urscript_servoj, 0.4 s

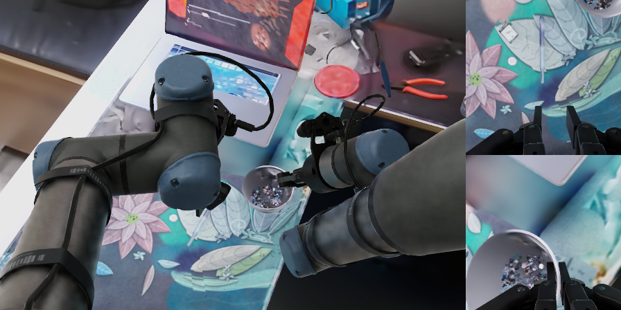R joints -76 -110 -136 9 103 9, 529 -144 38, 45 34 -83, 21 -94 -27, 6. L joints -93 -88 -119 -62 91 30, 430 53 151, 2 2 -100, -55 -83 -2, 26. Camera -106 61 982, 60 -9 -79, -14 -99 0
servoj([-1.3226, -1.9258, -2.3730, 0.1520, 1.7915, 0.1551]) # right
rq_move(238) # right
servoj([-1.6192, -1.5301, -2.0757, -1.0859, 1.5943, 0.5249]) # left
rq_move(180) # left

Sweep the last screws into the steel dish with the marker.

servoj([-1.3224, -1.9311, -2.3735, 0.1583, 1.7913, 0.1559]) # right
rq_move(247) # right
servoj([-1.6187, -1.5296, -2.0756, -1.0880, 1.5951, 0.5253]) # left
rq_move(178) # left
